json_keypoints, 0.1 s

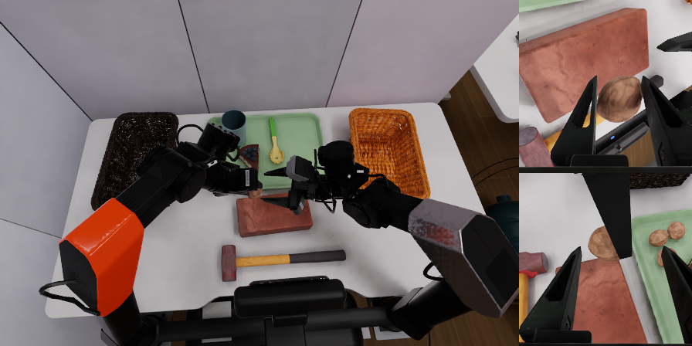R 291 -7 168, 19 94 -29, 98 -20 0, 59. L 292 29 159, 14 -58 -80, -14 -81 57, 33. Camera 50 29 766, 42 -3 -91, -7 -100 0
{"right": {"points": [267.6, -119.3, 202.8, 251.8, 1.2, 167.9, 329.6, -14.8, 168.0]}, "left": {"points": [276.1, 98.5, 254.9, 288.7, 7.1, 173.7, 296.0, 50.0, 143.8]}}

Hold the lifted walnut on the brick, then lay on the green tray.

{"right": {"points": [267.7, -95.8, 190.7, 250.5, 24.4, 155.2, 329.0, 9.0, 155.3]}, "left": {"points": [276.1, 98.5, 254.9, 291.0, 20.4, 164.4, 293.7, 36.7, 153.1]}}
